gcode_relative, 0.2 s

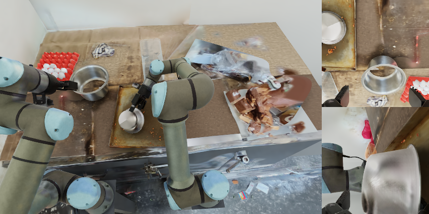R 423 90 106, -78 52 -36, 30 -21 -93, 88. L 373 329 431, 48 -1 -88, 1 100 0, 87. Camera -111 -47 1051, 51 -2 -86, -6 -100 -1

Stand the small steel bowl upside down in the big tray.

T1 G91 G1 X-0.7 Y0.2 Z-1.5 A-1.1 B-1.7 C0.0 S87.1
